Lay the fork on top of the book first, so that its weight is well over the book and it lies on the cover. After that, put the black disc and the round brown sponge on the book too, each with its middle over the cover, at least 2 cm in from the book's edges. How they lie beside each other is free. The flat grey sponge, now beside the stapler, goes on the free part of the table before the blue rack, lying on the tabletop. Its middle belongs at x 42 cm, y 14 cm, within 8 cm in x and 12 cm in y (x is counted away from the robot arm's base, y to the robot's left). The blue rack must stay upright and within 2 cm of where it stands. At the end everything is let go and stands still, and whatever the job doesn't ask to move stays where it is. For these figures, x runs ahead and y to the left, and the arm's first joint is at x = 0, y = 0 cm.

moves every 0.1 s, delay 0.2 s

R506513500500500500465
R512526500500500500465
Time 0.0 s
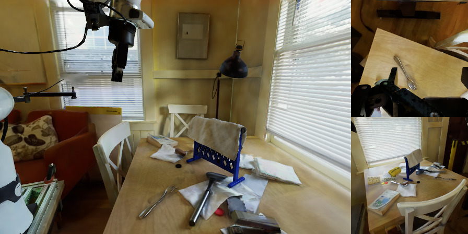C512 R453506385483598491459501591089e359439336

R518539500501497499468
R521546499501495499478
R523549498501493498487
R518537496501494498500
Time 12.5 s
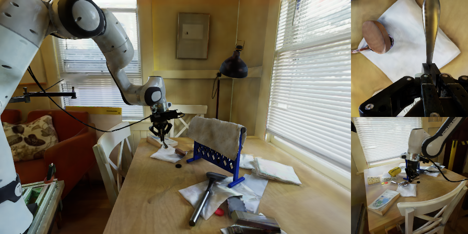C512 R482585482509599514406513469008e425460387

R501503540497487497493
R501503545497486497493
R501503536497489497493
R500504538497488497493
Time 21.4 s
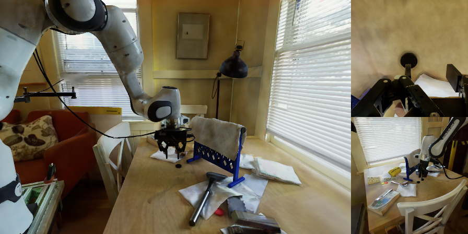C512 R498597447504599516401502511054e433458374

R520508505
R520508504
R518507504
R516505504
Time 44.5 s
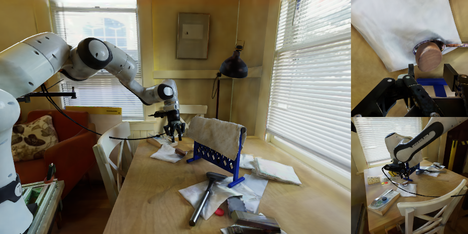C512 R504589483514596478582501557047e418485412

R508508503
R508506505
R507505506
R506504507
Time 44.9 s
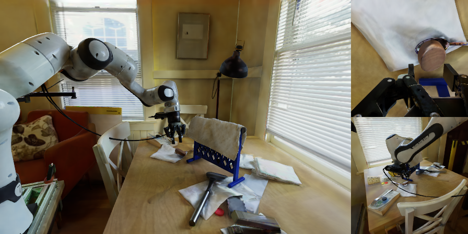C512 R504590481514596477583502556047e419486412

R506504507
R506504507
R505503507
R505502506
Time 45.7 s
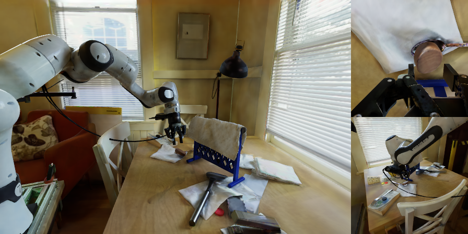C512 R506592483516596478583500557047e419487413

hold
R499499498
R498499498
R498499498
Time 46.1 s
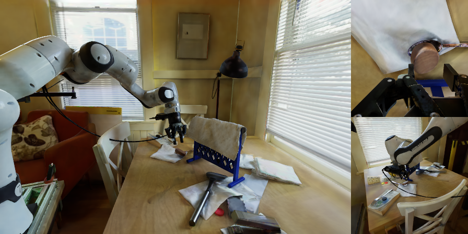C512 R506592483517596478582499557047e419488413

R498499498
R498499498
R498499498
hold
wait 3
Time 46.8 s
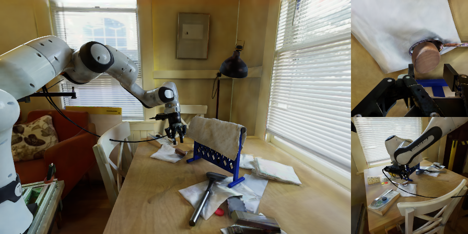C512 R506592483516596477583500556047e419488413

R500506499500497501527
R501513497500494501527
R502520496500490501525
R503526495501487500516
R503523497502489500508
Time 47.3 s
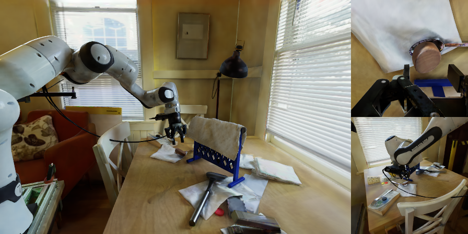C512 R506593482516596476581501559067e419488413

R502522498502492500500
R502519499502494501500
R502517500502495501500
R502515501502496501500
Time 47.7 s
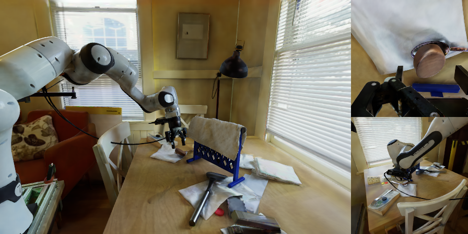C512 R507598481518596477577501564075e419489413

R502515501503496501500
R503515501503497500500
R503516501503497500500
R503516501503497500500
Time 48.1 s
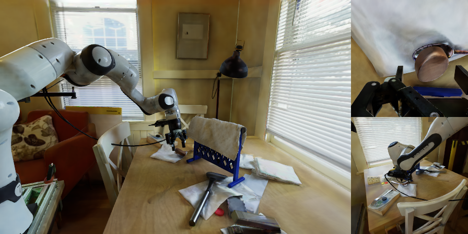C512 R507601480518596477576501565075e420490414

R502514501503497501500
R501511502502497501500
R501508502502497501500
R501506503503497501500
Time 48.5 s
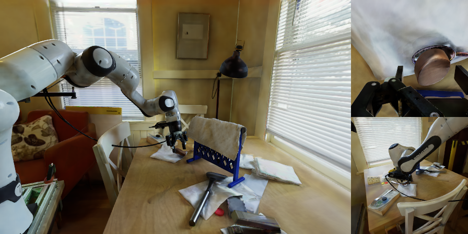C512 R508603479518595477576501565075e420491414

R501506504503497501500
R501506504503497501500
R501505502502498500500
R500504500
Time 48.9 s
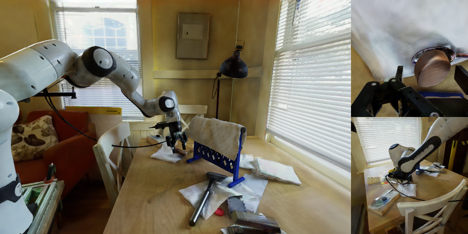C512 R508604480518596478575501566075e421492414

R499502500
hold
hold
hold
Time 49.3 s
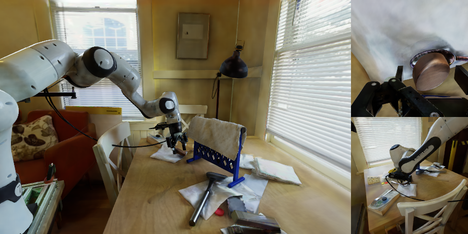C512 R508605480519596480574500567075e421492413

hold
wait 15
R502500497497502504500
R504501496493503507500
R504501497494503507500
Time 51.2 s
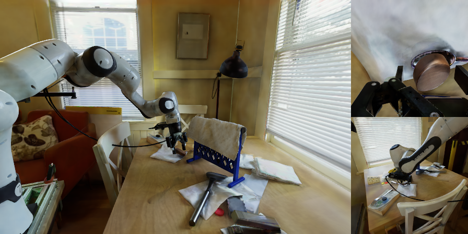C512 R508605480518596479574500567075e421492413

R507503504497501505500
R506507507500500503500
R503510507500500503500
R501509507500499503500
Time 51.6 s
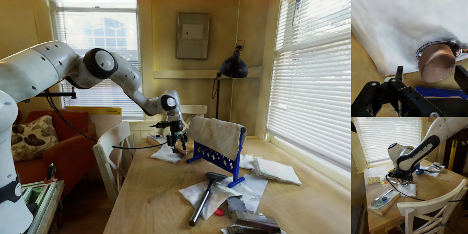C512 R508603478514595473576506564075e422494413

R501508507501500503500
R503505509502499502500
R504500511502499502500
R504495511
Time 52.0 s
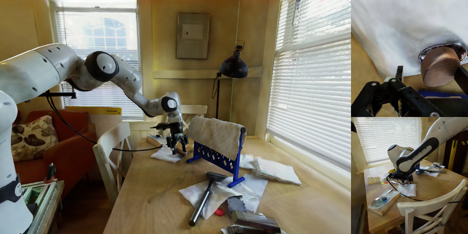C512 R508606477512595472576509564075e424496413

R502492510
R501494507
R499497503
hold
